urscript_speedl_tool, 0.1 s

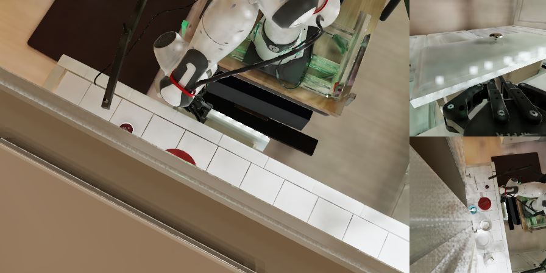R -11 1588 420, 29 86 -42, 78 -46 -42, 12. Camera 1516, 0 98 22, 100 0 0

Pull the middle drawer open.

speedl(in_tool([0.133, 0.003, -0.027, -0.01, 0.36, 0.01]), a=5)
rq_move(220)
